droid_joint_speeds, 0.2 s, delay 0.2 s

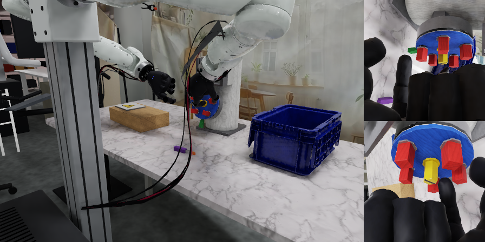R joints -18 -42 -4 -97 -127 -24 -33, 477 -86 165, 65 -12 -75, 14 -95 28, 28, tips -17 -138 197, -5 -168 191, -30 -138 94, -13 -136 83, 2 -128 80. L joints 21 -34 10 -99 107 -10 28, 447 92 150, 57 3 -82, 5 -100 0, 25, tips -32 150 185, -21 173 181, -29 139 86, -18 136 76, 1 130 70. Camera -291 -662 371, 70 65 -29, 68 -73 0

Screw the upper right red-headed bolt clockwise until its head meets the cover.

[-0.02, 0.04, 0.01, 0.00, 0.04, 0.07, -0.01, 0.66, 0.000, 0.000, 0.000, 0.000, 0.000, 0.000, 0.000, 0.000, 0.000, 0.000, 0.000, 0.000, 0.000, 0.000, 0.000, 0.00, 0.00, 0.00, 0.00, 0.00, 0.00, 0.00, 0.70, 0.000, 0.000, 0.000, 0.000, 0.000, 0.000, 0.000, 0.000, 0.000, 0.000, 0.000, 0.000, 0.000, 0.000, 0.000]
